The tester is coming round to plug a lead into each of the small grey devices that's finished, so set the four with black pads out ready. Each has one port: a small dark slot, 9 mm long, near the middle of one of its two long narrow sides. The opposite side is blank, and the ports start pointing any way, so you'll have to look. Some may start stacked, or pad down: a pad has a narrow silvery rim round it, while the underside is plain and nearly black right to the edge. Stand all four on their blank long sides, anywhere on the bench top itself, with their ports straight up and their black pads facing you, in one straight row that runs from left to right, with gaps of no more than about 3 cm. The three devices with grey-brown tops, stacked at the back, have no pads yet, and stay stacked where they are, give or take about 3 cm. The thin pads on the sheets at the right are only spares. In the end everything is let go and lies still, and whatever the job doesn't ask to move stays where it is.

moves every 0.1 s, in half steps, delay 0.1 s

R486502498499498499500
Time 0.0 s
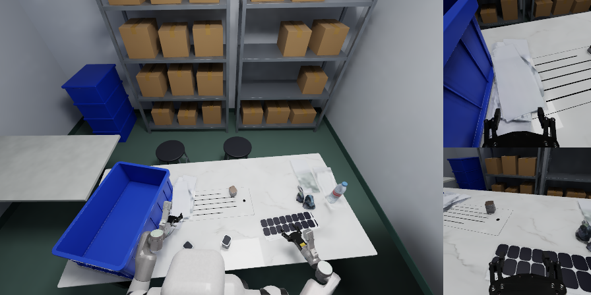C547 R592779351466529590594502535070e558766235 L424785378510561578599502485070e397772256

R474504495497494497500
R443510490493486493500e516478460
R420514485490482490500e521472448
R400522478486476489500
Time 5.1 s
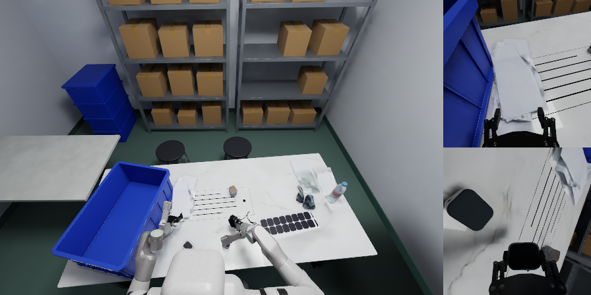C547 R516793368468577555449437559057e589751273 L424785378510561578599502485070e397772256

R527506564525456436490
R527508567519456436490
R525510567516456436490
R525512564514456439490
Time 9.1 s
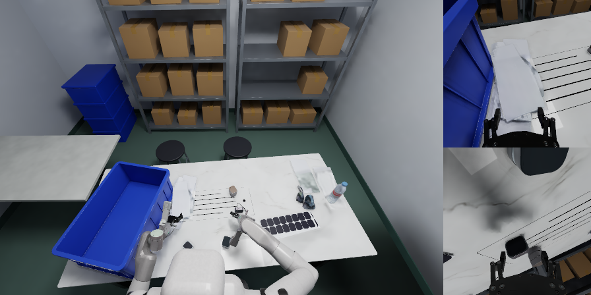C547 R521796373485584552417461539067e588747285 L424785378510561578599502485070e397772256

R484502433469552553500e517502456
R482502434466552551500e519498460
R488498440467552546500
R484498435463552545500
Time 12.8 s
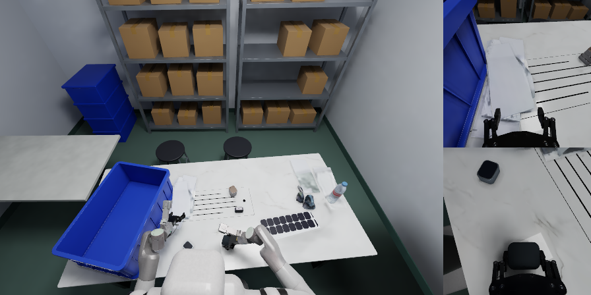C547 R504799341445581519530497595057e586755264 L433783377518563576598481492070e409776259

R514450526534482510490 L568458506490486455493
R518452533543478513490 L572460505486486454488
R522456535548476513490 L577460503483484451491
R525458537554478510490 L578456505483484451487
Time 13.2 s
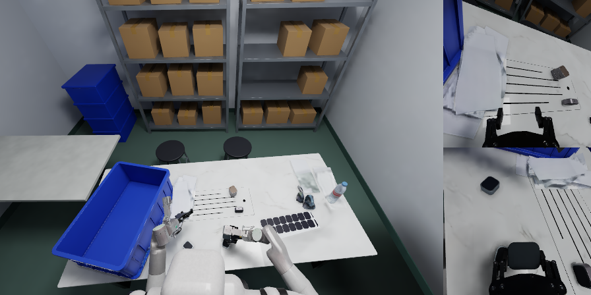C547 R506787348433567533515469594057e590752259 L447775378531563572586450506057e424777267

R528460540560480510490 L584454505482484450491e586488534
R527458542564482508490 L586454504477484448493e497496538
R528458543565484507490 L586458502473486450500
R525456543567486505490 L584460502472486454500
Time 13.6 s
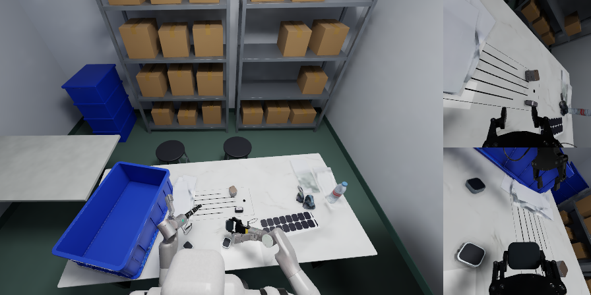C547 R510777357424542549506428569057e591750253 L466766378547559566557423527047e431776275

R527454547568492504490 L581464502470486458500
R524452547569496502490 L582462500470488458500e455480562
R523450546569500502490 L581460502468488459500
R520448546567504502490e438554505 L578460502468490461500
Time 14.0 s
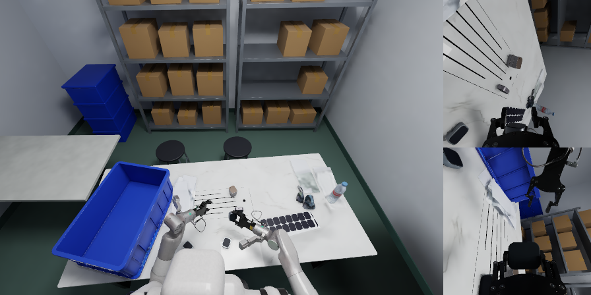C547 R515767367421512560503403523057e586754252 L482758378559556558527419552047e420773286

R520448546565508504490e431556515 L581458502468490461500
R520446546562512504490 L578462502466490463500e530482542
R520450543558514502490 L576462501466492466500e534482537
R520448543557516501490 L571464501467492468500
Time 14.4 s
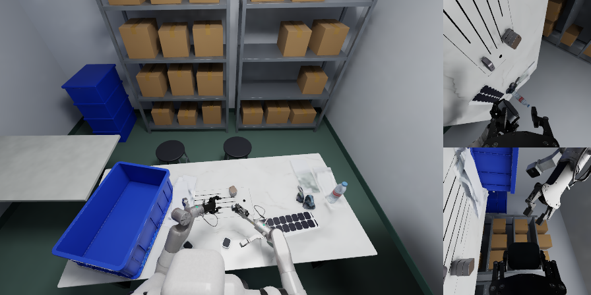C547 R519757376425483564502403477057e576762255 L498751378570552549500431572047e426770294

R520452543555518500490 L572462499467492468500
R514464532541516500490 L555472500474494475500e523484525
R506476522526512502490 L537480502483498484500e496486524
R502486510513504501490 L513494504493498496500
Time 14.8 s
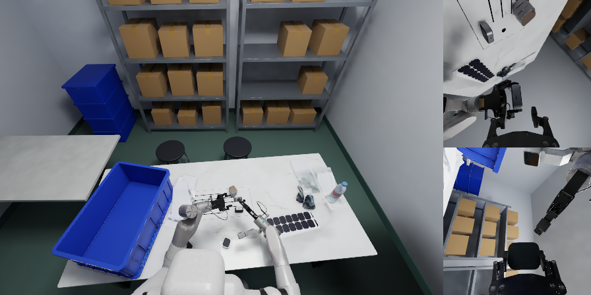C547 R522750382433464564497414448057e572765261 L509745378577547542486448584047e433768298

R500494503 L504498501
R501496501
hold
hold
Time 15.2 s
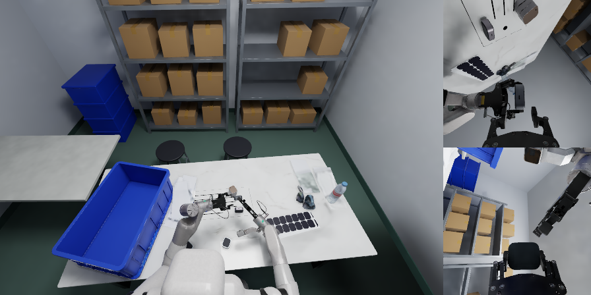C547 R522749383433462564497415447057e571766262 L510745378577547542486448584047e432767300

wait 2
L507504504
L514508511
L529516519e486490517
L539520523e488488522
L533528523
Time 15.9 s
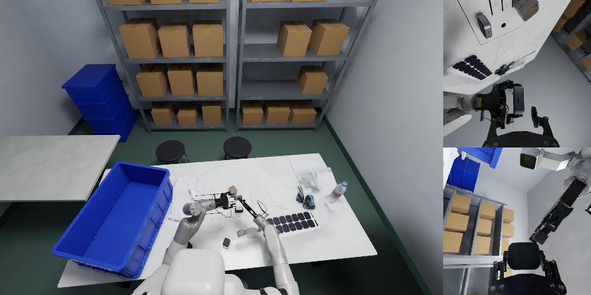C547 R522749383433462564497415447057e571766262 L515747382577547543485448584047e432766301

L533522517
L524514509
L516508507
L507504504500502500464
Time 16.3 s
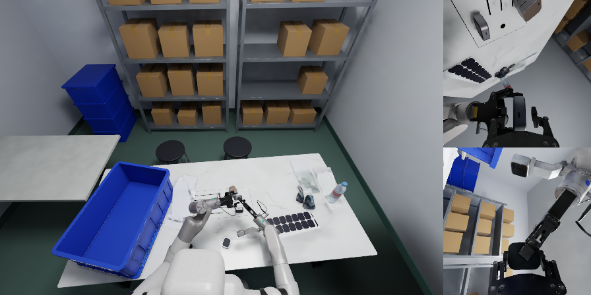C547 R522749383433462564497415447057e571766262 L520751384577547543485448584047e433765303

L504502501500502500464e492496506
L501500501500500500476e490498505
L499502501500500500490
L499502501500500500490
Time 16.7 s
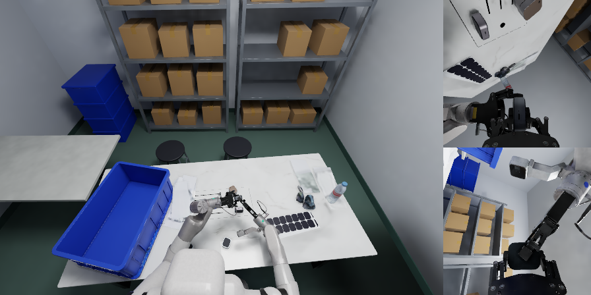C547 R522749383433462564497415447057e571766262 L521751384577547542486448584022e433764303

L499502501500500500490
R500500500500500500514
R500500500500500500513
R500500500500500500510
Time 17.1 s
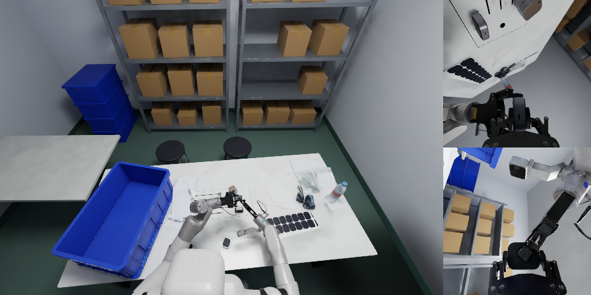C547 R522749383433462564497415447067e571766262 L520751385577547542486448584022e433764303

hold
hold
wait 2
R505502494
R511506488
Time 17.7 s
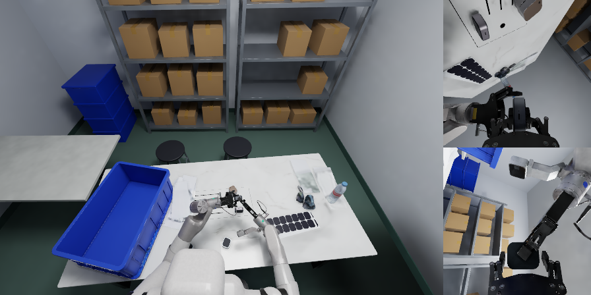C547 R522749382433462563497415447069e572765261 L520751385577547542486448584022e433764303

R525516477
R534524466
R530534462484496502500 L499506501507506507490
R521540460473492502500 L496512502514512511490
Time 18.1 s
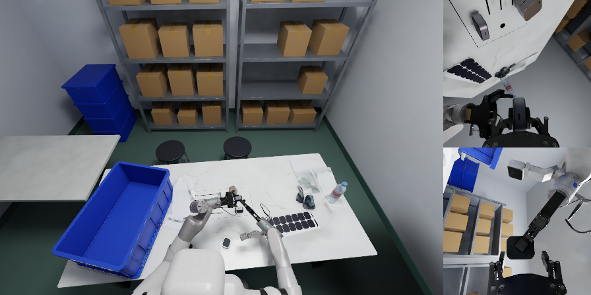C547 R527753377432464564499413450069e574764257 L520751385578547542488446583022e431764304

R503546459459486500500 L493526504529526522490
R490550461446482502500 L490538505539538531490
R483546459443484502500 L486548509546544538490
R482546461442488500500 L485548510549546538490
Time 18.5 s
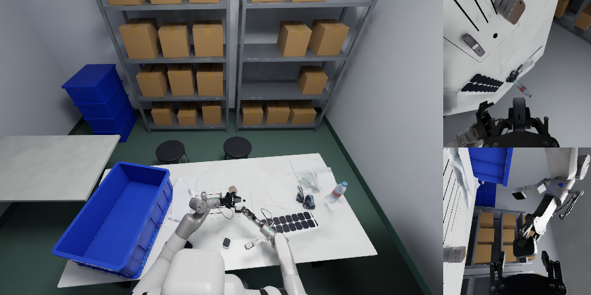C547 R526762369425486565505401484069e579760249 L519758385578552535520426564022e425761308

R480546460441490502500 L483550512551550537490e468476525
R479548458438492502500 L482552510552552535490e475476523
R479550458436496501500 L483552512551554534490
R477550457438498499500 L482554510551556534490
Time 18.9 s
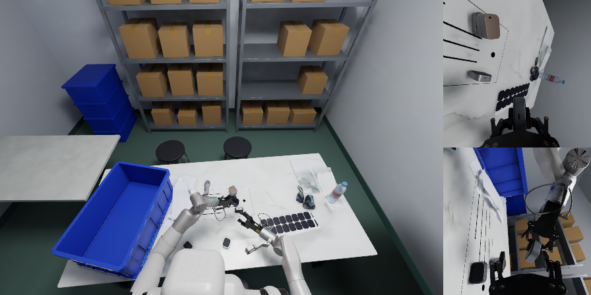C547 R522771362423513562508405530069e585754245 L516768387576559526556419517022e418756313

R480546460443500499500 L482546513548552528490
R482542464448502497500 L485544510540548524490
R483536468453506497500 L486538509536542520490
R485530472459506497500 L487534507533538517490
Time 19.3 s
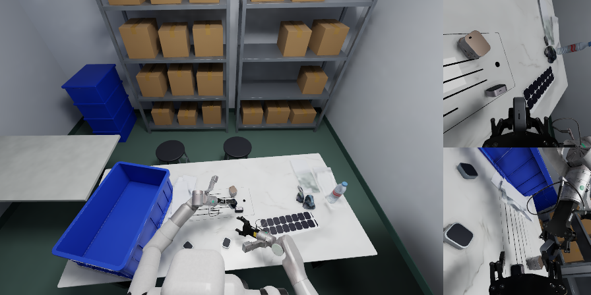C547 R519779355424536554509424564069e591748244 L514777388574565519567432469022e414749319

R486528474463506498500 L487532507529536516490
R488524478466508498500 L489530506526536516490e480444533
R485526478465510497500 L489530509529538516490e477432536
R485526478463510495500 L483532515534538516490
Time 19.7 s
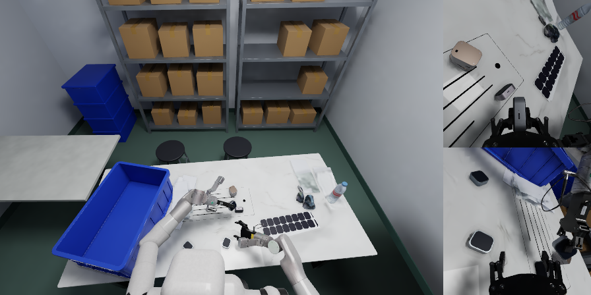C547 R516786350429552547513444582069e593747246 L513783389572568512559448438022e412740324

R484526476463512495500 L482534513534542516490
R484526476463516495500e486520515 L483536509534544516490
R479528472457518496500e481526520 L483538512537550516490
R478530471455522493500 L488542510539556514490
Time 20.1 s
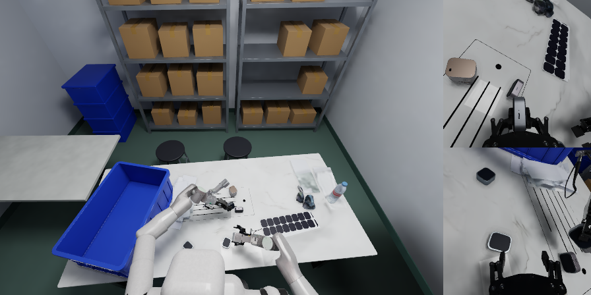C547 R514793344437568536522471593069e591750250 L510790390569572506536472411022e412730329

R477528472456524491500 L485548513537554513490
R477528472457524490500 L485554510537554510490
R480520481470518494500 L489556509526538508490
R484510491483512495500 L493554507514522505490
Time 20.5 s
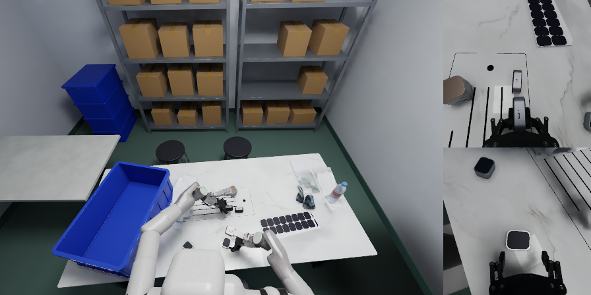C547 R511800338447581524537497593069e588754255 L507800392565576500503497400022e419727331

R493504496491506497500 L497544503507510504490
R494498500 L499536499
L501520499
L500510500
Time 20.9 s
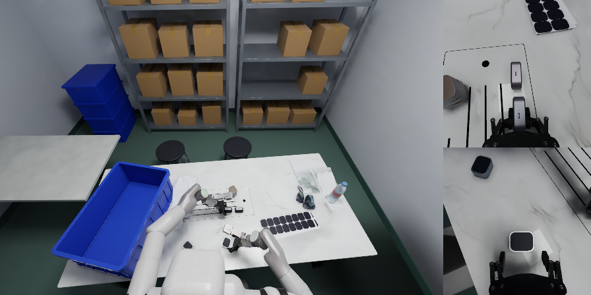C547 R510800338449583522539499592069e587755258 L507807392564577499499500400022e424729330

L501504501501502499525
L501502501500502500525
L500502500500500500518
hold
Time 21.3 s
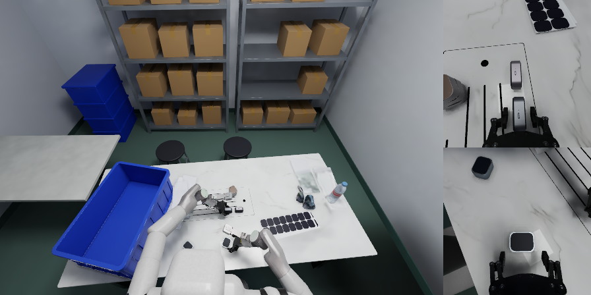C547 R510800338449583522539500592069e587755258 L507807392565576499498500400045e425729330

hold
hold
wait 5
R493508502 L500494500
R489518503 L500488500
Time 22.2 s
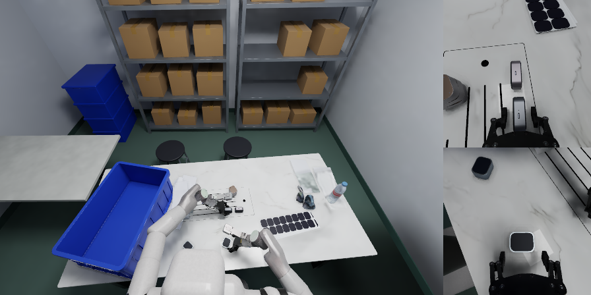C547 R509801338449583522539500592069e586756258 L507807392564576499498500400045e424729330

R483532506 L500468503
R478540509500502500500 L500454503
R476536508 L502446504
R478530506 L502446504
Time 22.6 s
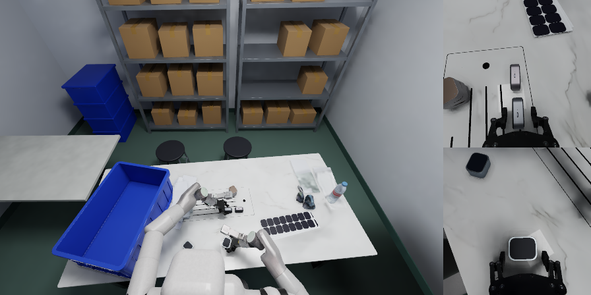C547 R506808339449583522540500592069e583758258 L507801391564577499498500400045e421726331

R487518505 L502458504
R493510504 L500470503
R497504503501500499477 L500484500
R499504501501500499477 L501490501
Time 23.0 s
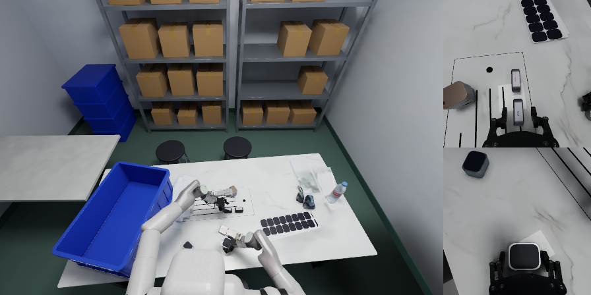C547 R504811340449583522540500592062e581760259 L507795392564577499498500400045e419723332

R499502501500500500485 L501494501
R500502500500500500490 L501494501
R500502500500500500490 L501494501
R500502500500500500490 L500494503
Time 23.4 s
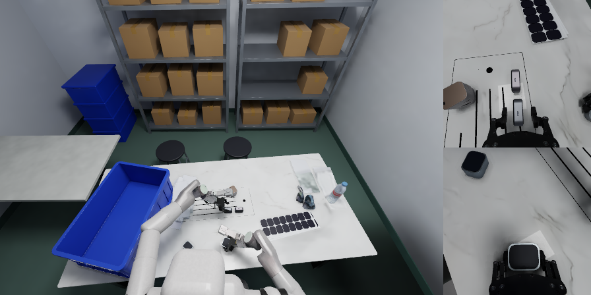C547 R504811340449583523540500592057e580760259 L507795391564577499498500400045e419723332

L500496503
hold
hold
R501492499 L499494499496498499500
R501484499 L498488496490494496500
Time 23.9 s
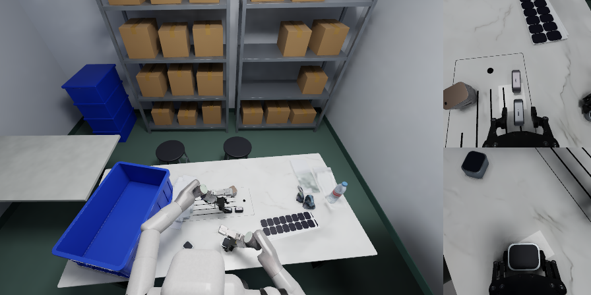C547 R504810340449583523540500592057e581760259 L507794391565576498498499400045e418723332

R502462507504502501490 L493474493481488491500
R503444517509506503490 L487464488471482487500
R508432541519516509490 L483458486467480485500
R512430560527524515490 L484458485463480484500
